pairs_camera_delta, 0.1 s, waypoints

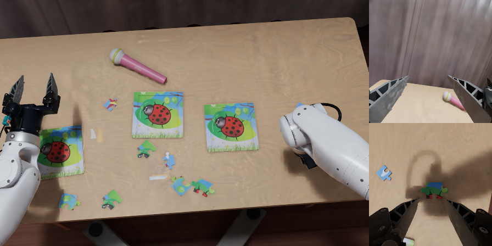R 322 74 1109, 23 28 93, 28 90 -34, 48. L -369 -111 1011, 5 -93 36, 96 -5 -26, 83. Camera 1091, 0 -37 -93

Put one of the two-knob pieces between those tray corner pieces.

R: position x=+7 y=+7 z=+0 rotation rx=-0.3 ry=+0.3 rz=+0.0 grip=+1
